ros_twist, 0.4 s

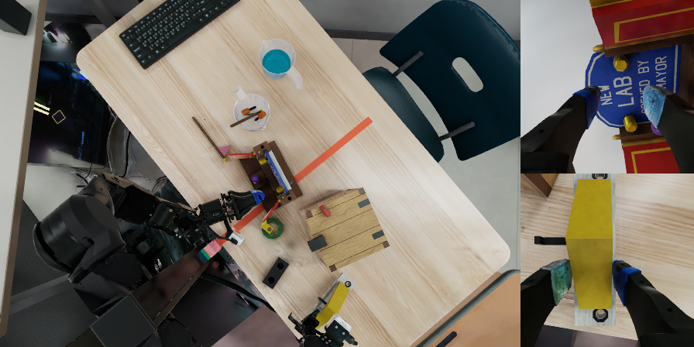R 198 -302 91, 54 11 -83, 19 -98 0, 32. L 259 28 102, 95 -31 -5, 1 18 -98, 37. Camera 251 21 1074, 4 5 -100, 78 -62 0

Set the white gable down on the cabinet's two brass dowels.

right_twist: {linear: {x: 0.000, y: -0.001, z: 0.025}, angular: {x: 0.00, y: 0.00, z: 0.00}}
right_gripper: {position: 0.000}
left_twist: {linear: {x: 0.001, y: 0.001, z: -0.001}, angular: {x: 0.00, y: 0.00, z: 0.01}}
left_gripper: {position: 0.038}
